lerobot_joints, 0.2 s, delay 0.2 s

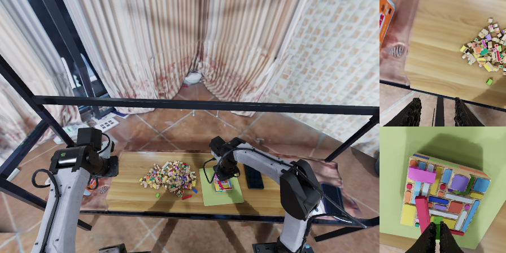R joints 32 110 83 -65 0 15, 298 -127 78, -2 -2 -100, 28 -96 1, 6. L joints 6 75 83 -76 0 -1, 275 340 250, 36 4 -93, 12 -99 0, 31. Camera -48 63 843, 67 -5 -74, -6 -100 1
{"right_j1.pos": 31.7, "right_j2.pos": 110.0, "right_j3.pos": 83.5, "right_j4.pos": -64.6, "right_j5.pos": 0.3, "right_j6.pos": 14.6, "right_grip.pos": 7, "left_j1.pos": 6.0, "left_j2.pos": 75.4, "left_j3.pos": 83.0, "left_j4.pos": -76.3, "left_j5.pos": 0.1, "left_j6.pos": -1.3, "left_grip.pos": 33}

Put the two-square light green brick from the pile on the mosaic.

{"right_j1.pos": 30.9, "right_j2.pos": 109.0, "right_j3.pos": 82.3, "right_j4.pos": -63.6, "right_j5.pos": -0.3, "right_j6.pos": 14.4, "right_grip.pos": 3, "left_j1.pos": 6.0, "left_j2.pos": 75.4, "left_j3.pos": 83.0, "left_j4.pos": -76.3, "left_j5.pos": 0.1, "left_j6.pos": -1.3, "left_grip.pos": 32}
